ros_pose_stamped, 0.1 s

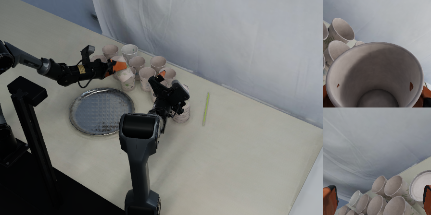R 421 -135 220, 94 31 -14, 11 -68 -73, 91. L 419 93 191, 85 -47 -26, -15 -68 72, 66. Camera -496 -666 1215, 59 36 -72, 53 -85 0
right_pose: {position: {x: 0.4214, y: -0.1345, z: 0.2202}, orientation: {x: -0.729, y: 0.191, z: -0.553, w: 0.355}}
right_gripper: {position: 0.0911}
left_pose: {position: {x: 0.4185, y: 0.0926, z: 0.1914}, orientation: {x: 0.783, y: 0.133, z: 0.476, w: 0.378}}
left_gripper: {position: 0.0659}

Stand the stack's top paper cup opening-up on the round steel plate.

right_pose: {position: {x: 0.4185, y: -0.1538, z: 0.1958}, orientation: {x: -0.770, y: 0.120, z: -0.562, w: 0.276}}
right_gripper: {position: 0.0917}
left_pose: {position: {x: 0.4053, y: 0.0966, z: 0.1743}, orientation: {x: 0.809, y: 0.065, z: 0.496, w: 0.309}}
left_gripper: {position: 0.0599}
